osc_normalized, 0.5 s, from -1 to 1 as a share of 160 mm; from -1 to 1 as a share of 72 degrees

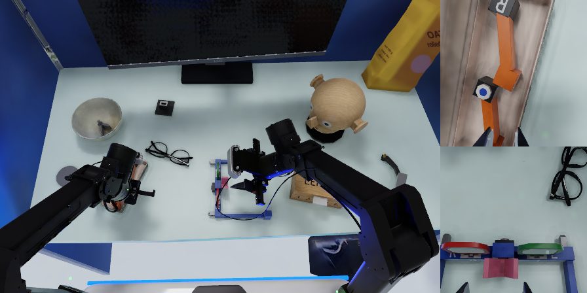R 310 -50 80, 1 73 -69, 100 -2 -2, 41. L 292 244 49, 28 12 -95, -16 -97 -16, 19. Camera -4 -5 864, 46 -1 -89, -2 -100 0

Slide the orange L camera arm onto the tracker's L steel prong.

[0.000, 0.000, 0.000, 0.000, 0.000, 0.000, 0.08, 0.001, 0.008, -0.002, 0.003, 0.000, -0.002, 0.57]
